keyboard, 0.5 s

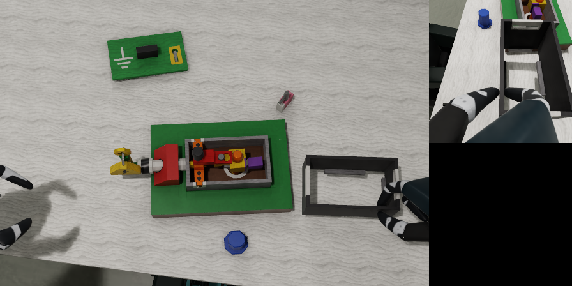R 256 882 199, -67 74 6, 3 -5 100, 4, tips -8 81 197, 0 106 194, -12 80 139, -35 88 135, -57 99 133. L -262 781 187, 88 47 2, -10 16 98, 44, tips -16 73 181, -7 170 173, 5 111 123, 28 117 119, 51 127 115. Camera 1006, 0 94 33, 100 0 0

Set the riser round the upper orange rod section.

R> a65 r60 s32 k1 q11 j1 x4 L> z4
